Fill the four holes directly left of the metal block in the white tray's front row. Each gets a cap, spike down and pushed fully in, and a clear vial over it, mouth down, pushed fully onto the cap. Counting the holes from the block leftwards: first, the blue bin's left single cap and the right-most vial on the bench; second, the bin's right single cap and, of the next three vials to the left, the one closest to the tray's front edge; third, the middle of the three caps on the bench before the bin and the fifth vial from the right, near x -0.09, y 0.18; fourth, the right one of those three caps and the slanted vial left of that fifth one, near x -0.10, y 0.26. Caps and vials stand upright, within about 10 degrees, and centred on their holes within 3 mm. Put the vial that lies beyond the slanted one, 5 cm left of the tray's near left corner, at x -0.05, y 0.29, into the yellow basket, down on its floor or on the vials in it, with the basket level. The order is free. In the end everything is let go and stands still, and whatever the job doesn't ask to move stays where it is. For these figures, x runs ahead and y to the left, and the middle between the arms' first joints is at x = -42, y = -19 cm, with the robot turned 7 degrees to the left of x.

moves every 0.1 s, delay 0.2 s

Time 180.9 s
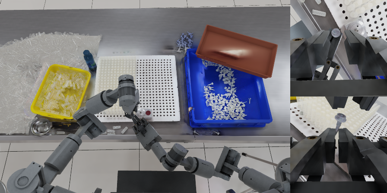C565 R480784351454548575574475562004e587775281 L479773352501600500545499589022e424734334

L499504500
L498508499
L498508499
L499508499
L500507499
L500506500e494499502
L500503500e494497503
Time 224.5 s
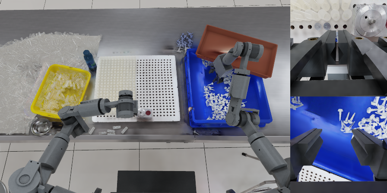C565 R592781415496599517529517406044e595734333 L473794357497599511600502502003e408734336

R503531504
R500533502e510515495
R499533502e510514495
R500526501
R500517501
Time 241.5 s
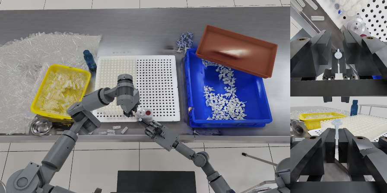C565 R484784347421516559560500580004e604781238 L478772353501600500560499580017e419729338

R485497511
R492499505
R497499501
hold
hold
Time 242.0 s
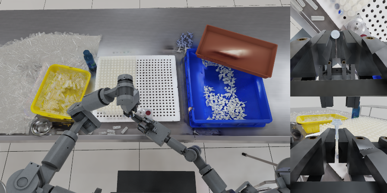C565 R478783352421515559560499580004e599782245 L478772353501600500560499580017e419729337

hold
L499505499
L498509498
L499509498
L500508499
L499507500
L499506500
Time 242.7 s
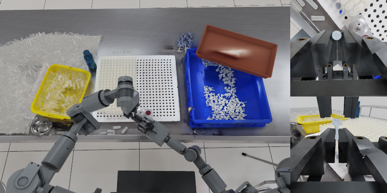C565 R478783352421515559560499580004e599782245 L478776352501600500560499580017e418731337

L500503500
hold
hold
hold
L500500500501500500483
L500500500501500500483
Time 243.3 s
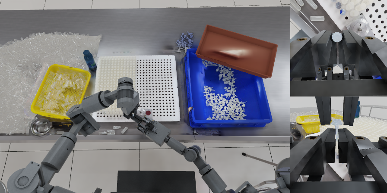C565 R478783352421515559560499580004e599782245 L477777352501600500560499580017e418732336

L500500500500500500491
hold
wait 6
R500500500500500500515
R500500500500500500515
R500500500500500500513
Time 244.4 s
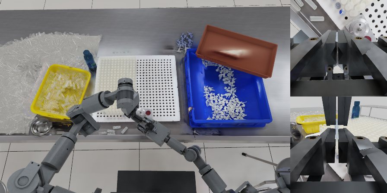C565 R478783352421515559560499580005e599782245 L477777352501600501561499580002e418732336

hold
hold
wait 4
R508500495
R515500489
R521506486495501495500
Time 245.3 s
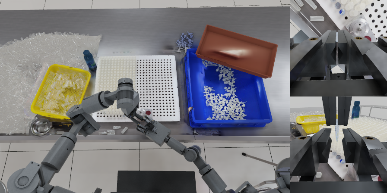C565 R479782351421515560560499580016e598781243 L478777352501600501561499580002e418732336

R524511485491502489500
R522517487485503483500e470487481 L500505501501509500498
R520523490481504478500e482499523 L500510501503519500498
R519519496486503477500 L499518502505534500498
R516514497488502480500 L499525504506547500498
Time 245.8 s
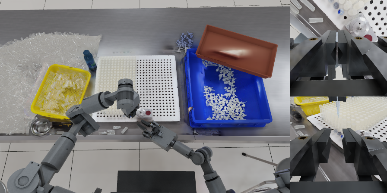C565 R490791343431547555564503577016e591777237 L478779352501600503572497570002e415733336

R510508497491502488500e494502540 L499523504506543500498
R506505499496501493500e501502529 L499520503505536499498
R503503500498500496500 L498516505503522499498
L497512508502509500498e492506497
Re514506518 L497509509501504500498e497505497
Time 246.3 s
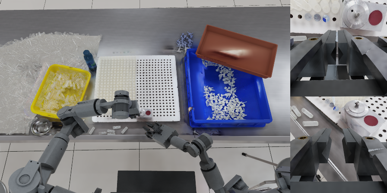C565 R495795342444567549566500575016e587778253 L477791354507599510600492504002e406735335

Re519507524 L497508510
L498504506
hold
hold
hold
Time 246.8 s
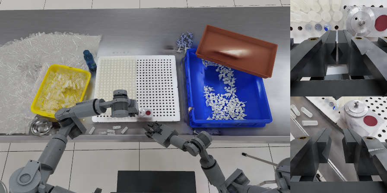C565 R495795343445567549566500575016e590779259 L476794358507599511600492501002e403737335

hold
hold
hold
hold
L499504504
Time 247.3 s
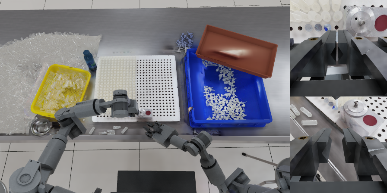C565 R495795343445567549566500575016e590780259 L476794358507599511600492501002e403737335

L499508508
L499508506
L500508503
L500507501
L500506501
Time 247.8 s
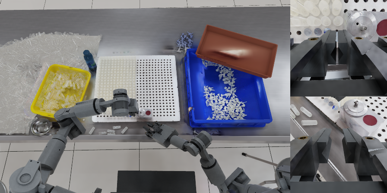C565 R495795343445567549566500575016e590780260 L476796360508599511600492501002e402737334

L501506501
L501506500
L500509501
L500512501
L501511501
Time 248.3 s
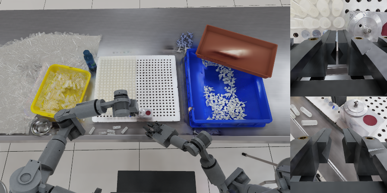C565 R495795343445567549566500575016e590780260 L476800361508599511600492501002e402739333

L501510501
L501506500
hold
hold
hold
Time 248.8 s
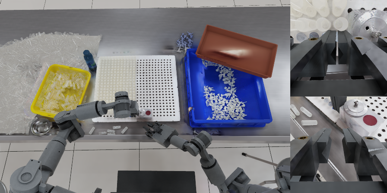C565 R495795343445567549566500575017e590780260 L476804361508599511600492501002e402741332

L500500500500500500514
L500500500500500500506
hold
hold
hold
hold
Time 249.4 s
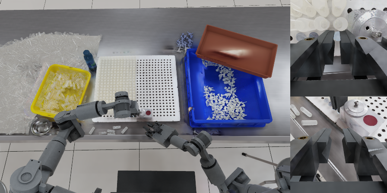C565 R495795343445567549566500575017e590780260 L476804361508599511600492501007e402740332

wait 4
L499489499
L498478498
L498471497
L497467496
L494481492498508502500
L491497488496517505500
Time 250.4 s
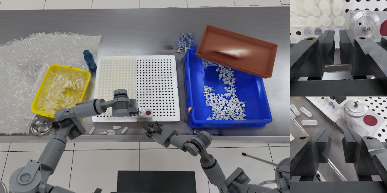C565 R495795343445567549566500575017e590780260 L476793360507599511600492501007e402737334

L487510482494523507510
L485518478493527507510
L484521478493528507514
L485521479493527508509
L489515484495519506508e506506497
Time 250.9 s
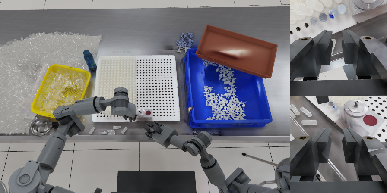C565 R495795343445567549566500575017e590780260 L469798350498600499590501456017e403734336

L493509489497512504500e504506497
L496505494498506502500
L499501499
hold
hold
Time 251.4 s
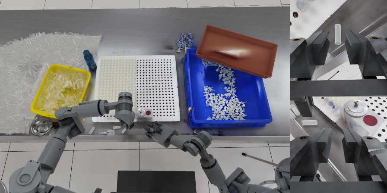C565 R495795343445567549566500575017e590780260 L465803345490599495578504438023e403736335

hold
L499507499499500498500
L499515499497501496500
L498520499498500497500
L498521498
L499517498
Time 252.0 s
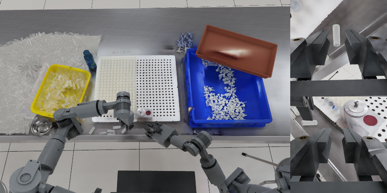C565 R495795343445567549566500575017e590780260 L465808345494600492578500437024e401738334

L499513499
L499510500
L499509499
L499508499
L499508499
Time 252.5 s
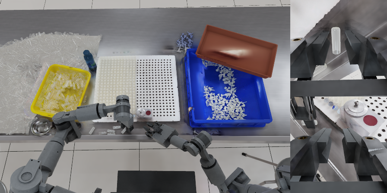C565 R495795343445567549566500575017e590780260 L465815344494600492578500437024e399741331

L500504500
hold
hold
hold
L500500500500500500476
L500500500500501500476
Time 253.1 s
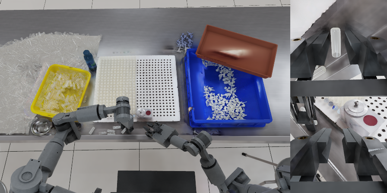C565 R495795343445567549566500575017e590780260 L465817344494600492578500437024e399742331

L500500500500500500486
L500500500500500500488
L500500500500500500488
L500500500500500500488
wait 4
L500490501
L501480502
L503466504
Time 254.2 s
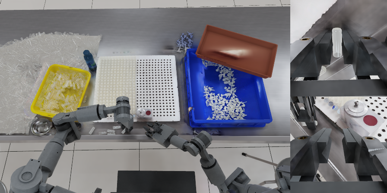C565 R495795343445567549566500575017e590780260 L464816344494600492578500437013e399741332

L505455505
L506464506507502493490
L507476506513504485490
L505486503510506477490
L504492503506508471490
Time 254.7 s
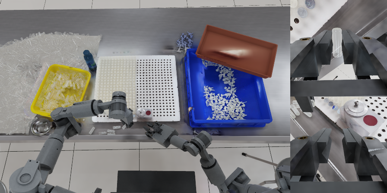C565 R495795343445567549566500575017e590780260 L467798346505600502576498434013e392738331

L502494502502510470490e429528455
L502495502499512471490e440525451
L503495501500514471490
L503494502503515471490
L504495502510513471490
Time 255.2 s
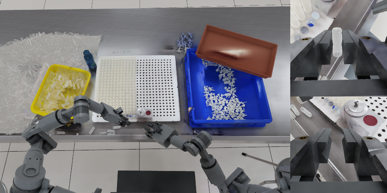C565 R495795343445567549566500575017e590780260 L471793348559581500546467418013e362750311

L504496502515508471490
L503498501519501474490
L503498502522495477490
L502499501522488481490
L502499502521483482490e527534410
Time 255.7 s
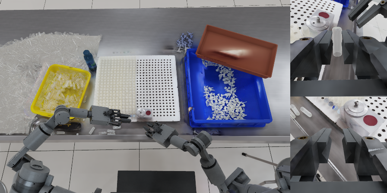C565 R495795343445567549566500575017e590780260 L473790350590541512519485403013e353762278

L501500502520480485490e542530410
L502500502516478486490
L501500501511481488490
L501500501506484490490
L504502506503492495490
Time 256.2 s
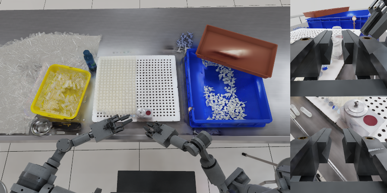C565 R495795343445567549566500575017e590780260 L474790352585506552551510415013e370776240

L506505511500498497490
L504507514
L504510512
L503509510
L502508509
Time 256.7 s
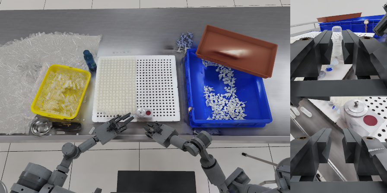C565 R495795343445567549566500575017e590780260 L475793357581500559558510419013e383779234

L502504505e497501507
L501500502e495499503
hold
hold
hold
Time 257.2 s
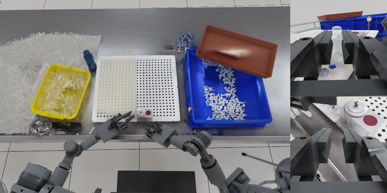C565 R495795343445567549566500575017e590780260 L476795360581500559558510419013e384780237

L503504500
L505509501
L503507501
L501504501
L500503502
L500503502e494499504
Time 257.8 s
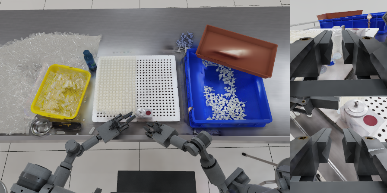C565 R495795343445567549566500575017e590780260 L477798360581500559558510419013e385781238

L500502502e493499504
L500501502
L500501501
L500502501
L500502500
